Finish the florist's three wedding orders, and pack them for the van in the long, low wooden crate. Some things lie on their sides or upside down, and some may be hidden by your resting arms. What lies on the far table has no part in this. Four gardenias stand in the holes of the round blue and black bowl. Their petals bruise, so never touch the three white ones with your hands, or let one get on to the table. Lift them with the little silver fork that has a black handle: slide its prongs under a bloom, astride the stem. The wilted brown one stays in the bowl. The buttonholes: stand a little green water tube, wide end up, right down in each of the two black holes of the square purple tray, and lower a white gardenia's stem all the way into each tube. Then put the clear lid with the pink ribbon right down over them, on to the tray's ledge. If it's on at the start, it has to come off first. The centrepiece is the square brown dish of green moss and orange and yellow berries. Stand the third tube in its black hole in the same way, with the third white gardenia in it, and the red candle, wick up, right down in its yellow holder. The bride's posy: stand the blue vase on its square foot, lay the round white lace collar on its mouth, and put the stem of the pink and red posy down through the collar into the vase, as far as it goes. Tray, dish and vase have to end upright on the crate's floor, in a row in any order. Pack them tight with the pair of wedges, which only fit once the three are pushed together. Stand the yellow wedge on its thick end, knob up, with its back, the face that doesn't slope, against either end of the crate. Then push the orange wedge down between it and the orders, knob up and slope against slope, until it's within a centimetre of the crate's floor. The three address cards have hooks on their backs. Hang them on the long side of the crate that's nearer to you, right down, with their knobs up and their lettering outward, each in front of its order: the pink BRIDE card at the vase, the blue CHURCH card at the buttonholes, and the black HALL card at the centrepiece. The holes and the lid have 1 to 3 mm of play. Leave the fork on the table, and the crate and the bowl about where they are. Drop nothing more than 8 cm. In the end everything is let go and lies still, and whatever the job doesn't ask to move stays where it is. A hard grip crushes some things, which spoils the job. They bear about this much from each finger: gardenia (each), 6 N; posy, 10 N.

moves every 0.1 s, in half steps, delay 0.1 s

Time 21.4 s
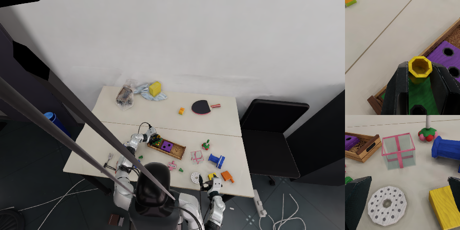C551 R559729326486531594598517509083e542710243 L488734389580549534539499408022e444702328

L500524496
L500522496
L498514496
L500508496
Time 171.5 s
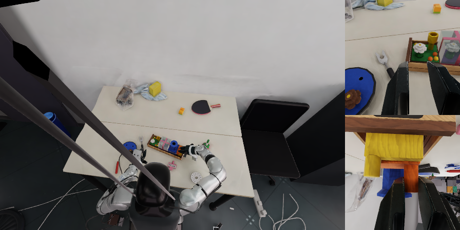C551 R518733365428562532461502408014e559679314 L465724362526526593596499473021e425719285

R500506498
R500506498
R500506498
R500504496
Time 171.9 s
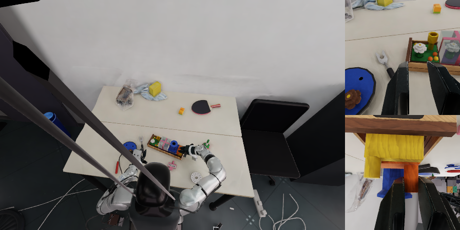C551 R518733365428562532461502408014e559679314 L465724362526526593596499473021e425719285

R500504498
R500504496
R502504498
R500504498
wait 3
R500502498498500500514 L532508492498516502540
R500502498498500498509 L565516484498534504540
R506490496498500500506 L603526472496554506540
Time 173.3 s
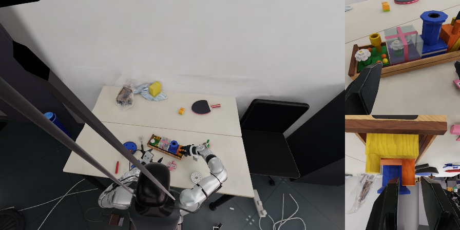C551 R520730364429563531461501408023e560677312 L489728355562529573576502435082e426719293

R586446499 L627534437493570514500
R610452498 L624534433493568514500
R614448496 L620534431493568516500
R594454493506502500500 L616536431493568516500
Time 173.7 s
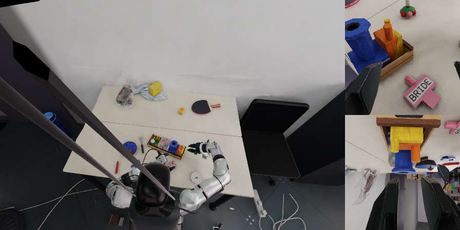C551 R535721363427562529462499407023e562673309 L512731345585535540542503409082e434719306

R574458494508502498500 L614536432493566518500
R542470496508502498500 L610536434493564520500
R520484501 L605534436495562522500
R508490502 L579530451497548520500
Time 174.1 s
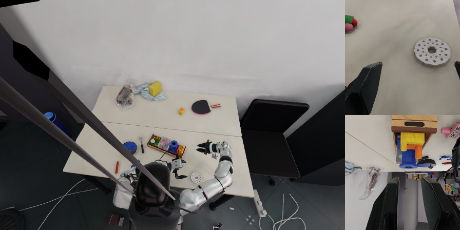C551 R545717361428562531461501408023e564674307 L533735332590543501500502400082e449717318

R504492502 L558526465497534516500
R504492502 L529516484499518510500
R504492504 L514506497500508504500
R502492504 L504498504
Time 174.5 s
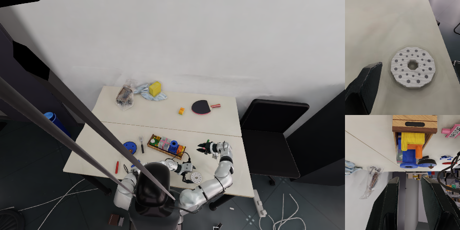C551 R546716361428562531461502408023e564674307 L543739326585550482480499402082e461713322

R502494502 L504494502
R500496502 L506492502
L506492502
L504494502
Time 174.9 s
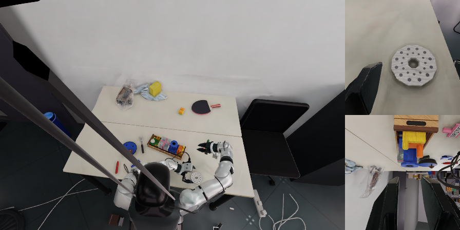C551 R546716361428562532461503408023e564673306 L543739326584551482480499402082e461713322

L502496502
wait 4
L508512500
L518526497
L520534495
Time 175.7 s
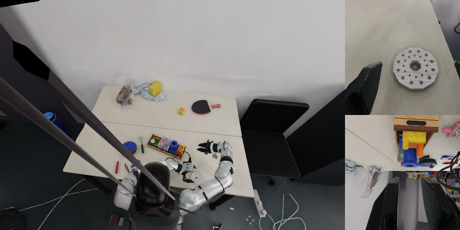C551 R546716361428562532461503408023e564673306 L544739327585550482480500402082e462713322

L514540495
L510536497
L510532495
L508526496
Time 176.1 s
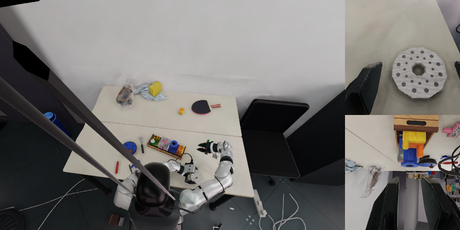C551 R546716362428562532461503408023e564673306 L547744326585550483480500402082e466714320

L506522494
L504518494
L502514494
L500512494
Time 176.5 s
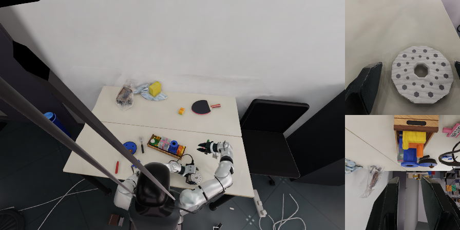C551 R546716362428562532461503408023e564673306 L549747326585550483480500402082e468714319

L500510494
L500506492498500500494
L500506492498500500494
L500504492500502500488
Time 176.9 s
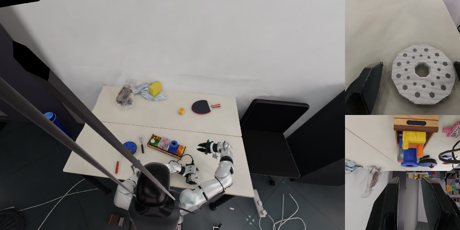C551 R546716362428562532461503408023e564673306 L549748326585550483481500402079e468714319

L500504492500502500488
L500504494500502500488
L500502496500500500488
L500502498500500500494
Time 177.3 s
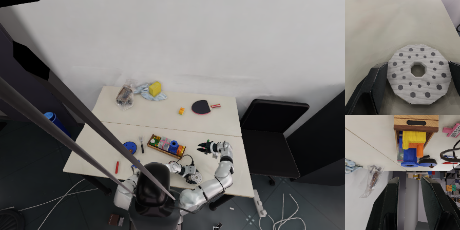C551 R546716362428562532461503408023e564673306 L549748326585550483480500402068e468714319

L498502498500500500494
L498502500500500500494
L498502500500500502504
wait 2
L498484502
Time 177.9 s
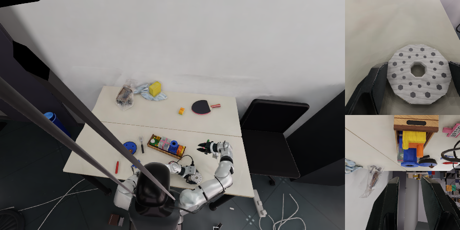C551 R546716362428562532461503408023e564673306 L549748325585550482480500402068e467714319

L498464504
L486440531500490498500
L475422555498482494500
L458414578500476494500
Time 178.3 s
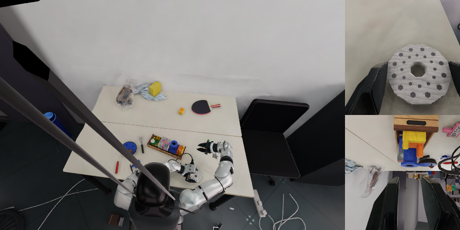C551 R546716362428562532461503408023e564673306 L546743329584552486483501402068e465713321

L453408585500474494500
L447408591500470494500
L445408591500470494500
L439416594500468496500
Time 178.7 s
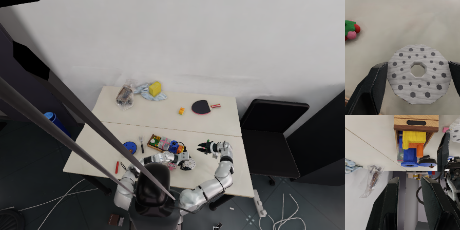C551 R546716362428562532461503408023e564673306 L537730344585552500499502400068e457708326

L433422596500466496500
L425440598498462494500
L419452601498462494500
L427468590498466494500
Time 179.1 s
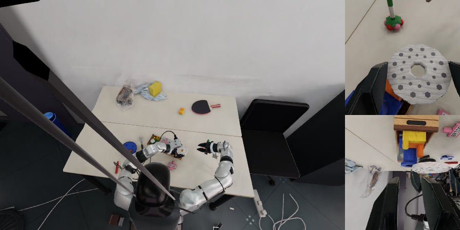C551 R546716362428562532461503408023e564673306 L524720361583552518521502402068e451703329

L432482580498468496500
L461496550500480494500
L478508531500488494500
L491504519502494496500
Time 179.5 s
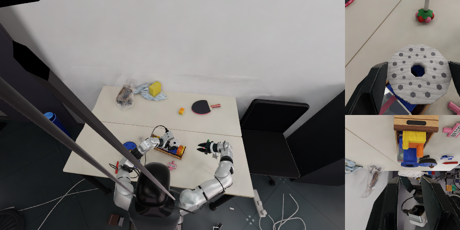C551 R546716362428562532461503408023e564673306 L514720372579553530536499407068e446702329

L497494512
L498490508
L498490508
L498490508
L498490508
L498490506
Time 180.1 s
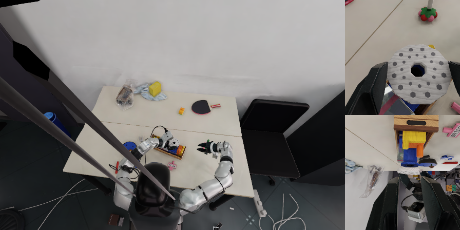C551 R546716362428562532461503408023e564673306 L513722373579552531538499407068e446703328

L498490506
L500492504
L500494502
hold
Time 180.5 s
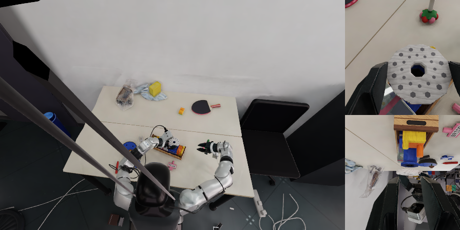C551 R546716362428562532461503408023e564673306 L513721373580551532538499407068e446703329

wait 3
L500508500
L500512500
L500518500
L500524498
L500526496
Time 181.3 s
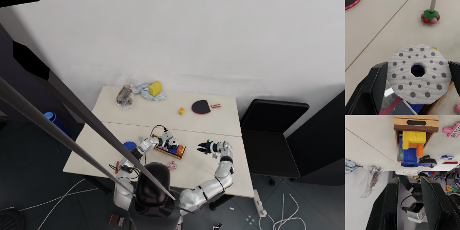C551 R546716362428562532461503408023e564673306 L513721374580551533538500408068e446703328

L502520496
L502516496
L502510498
L500510498
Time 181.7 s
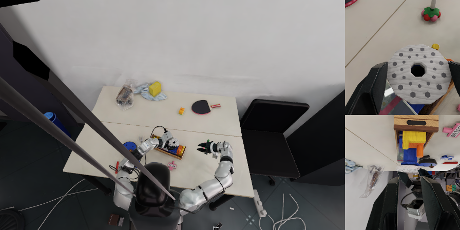C551 R546716362428562532461503408023e564673306 L513723374580551533538500408068e446704328

L500510496
L502508496
L502506496
hold
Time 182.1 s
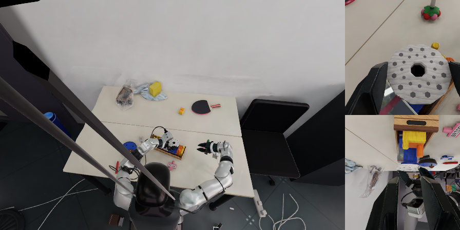C551 R546716362428562532461503408023e564673306 L513724374580551533538500408068e446704328

hold
hold
hold
hold
R498500502497510518540 L500500500500500498514
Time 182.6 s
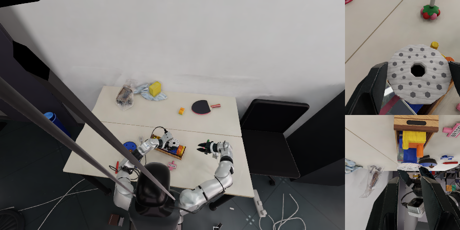C551 R546716362428562532461503408023e564674306 L513724374580551532538500408068e446704328

R496500504494520536540 L500500500500500498509
R496496508489532563540 L496488498
R497490514486540581520 L490480497
R499484518487546591508 L482466493
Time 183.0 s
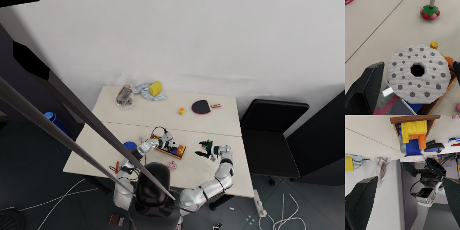C551 R545717362420545539450487414072e565678306 L513724373580551533538500407077e446704327

R503480518487546593500 L479454491
R507478516487544595500 L486464493
R507482516487544595500 L496480496
R513482515487542595500 L500492498
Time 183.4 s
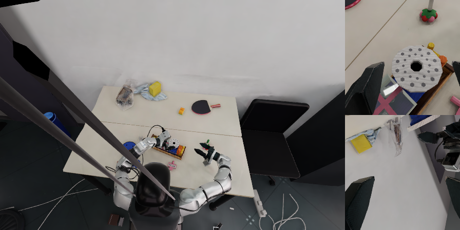C551 R546715365420505560446449433077e566686304 L510719372580551532538500407077e443703328

R517486513485542597500 L498494500
R521490513485540597500e505540476 L500494500
R523492511485540597500e505540474 L498494502
R521490513489538599500 L500496502
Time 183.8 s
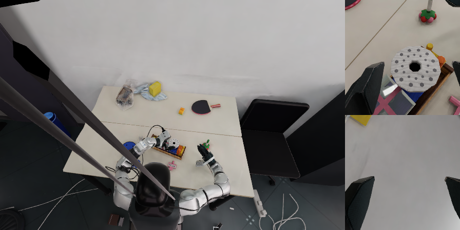C551 R549715367446472580469418451077e566693301 L510718372580551532538500407077e443702328

R521486515491536599500
R525500513489536599500
R527508511489536599500
R525518509489536599500
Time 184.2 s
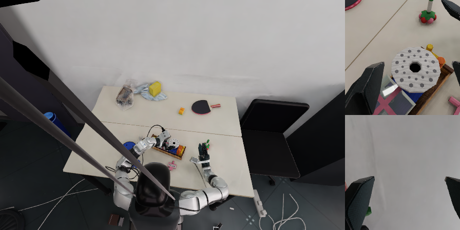C551 R553714369488458590511410459077e565699299 L510718372580551532538499407077e443702328

R526522507491536599500e483546487
R526528507495538596500e477552487
R527528509497538596500
R527530515501538594500
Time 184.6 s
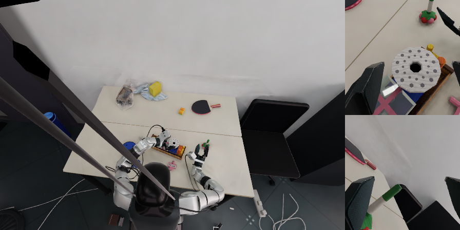C551 R558720371533470589551426456077e562707298 L510718372580551532538499407077e443702328

R527544513499538596500
R529552516501540596500
R533552522501542594500e451534521
R532550528503540588500e451526527
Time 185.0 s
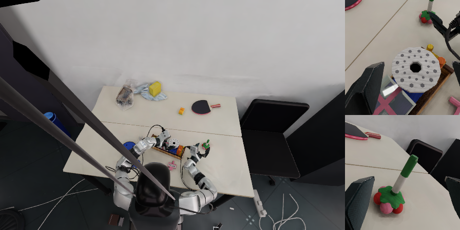C551 R562729374564501577572463441077e555714301 L510718372580551532538499407077e443702328

R532546528502536580500
R527532523501528560500
R517524517502520544500
R507510512503508522500
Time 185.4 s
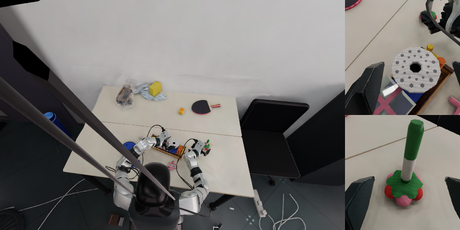C551 R567739378572532562566494425077e548716306 L510718372580551532538499407077e443702328

R500500508505502510500
R496490506
R494488506
R492488506504496498500
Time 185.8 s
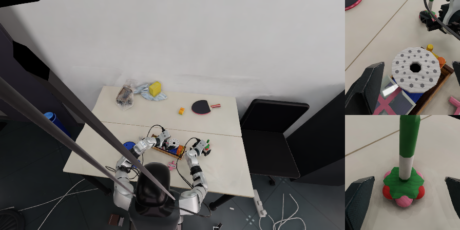C551 R569741378572538558563499423077e547716307 L510718372580551532538499407077e443702328

R492488506504496498500
R492488506504496498500
R496490504
R498494502
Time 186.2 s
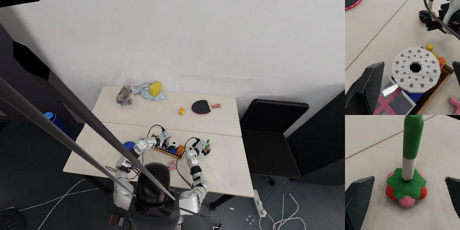C551 R568740379571537560564500423077e547716307 L510718372580551532538499407077e443702328

hold
hold
hold
R506512506
R513526511
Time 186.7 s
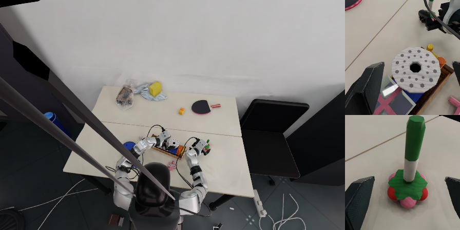C551 R568739379571536561565500424077e546716308 L510718372580551532538499407077e443702328

R519534513
R517536511
R517532509
R514528507
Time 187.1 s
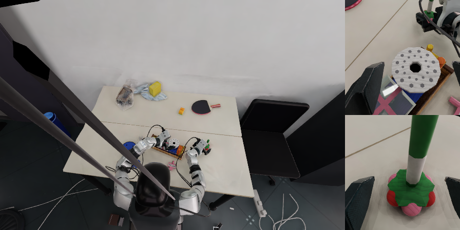C551 R570744382571536561565500424077e544716310 L510718372580551532538499407077e443702328

R512524503
R510518503
R506514502
R504512502
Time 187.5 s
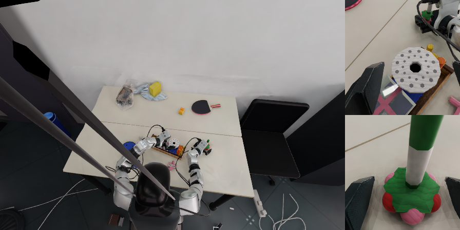C551 R572747383571536560565500424077e541715312 L510718372580551532538499407077e443702328

R500510500
R500506500
R498504500500500500495
R498504500500500500495
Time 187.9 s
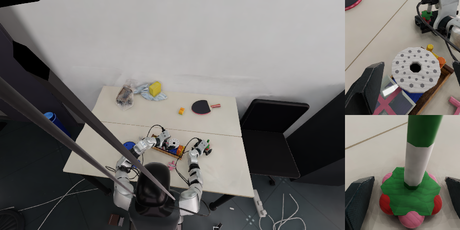C551 R573748383571536560565500424076e541715313 L510718372580551532538499407077e443702328

R498504500500500500495
R496504500500500502495
R496502500500500500495
R498500500500500500495
